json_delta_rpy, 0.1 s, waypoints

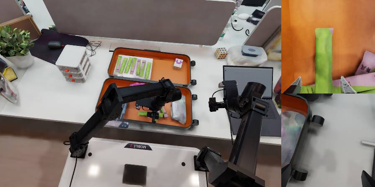R 252 -353 187, 56 10 -83, 17 -99 0, 88. L 230 -34 49, 0 27 -96, 100 -3 -1, 42. Camera -139 -3 842, 52 4 -85, 10 -99 2

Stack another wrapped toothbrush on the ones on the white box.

{"right": {"position": {"x": 0.7, "y": 0.9, "z": -1.0}, "rotation": {"roll": 0.2, "pitch": -0.2, "yaw": -0.3}}, "left": {"position": {"x": 1.7, "y": 4.1, "z": -28.7}, "rotation": {"roll": -0.2, "pitch": 0.0, "yaw": -1.0}, "grip": 0.50}}
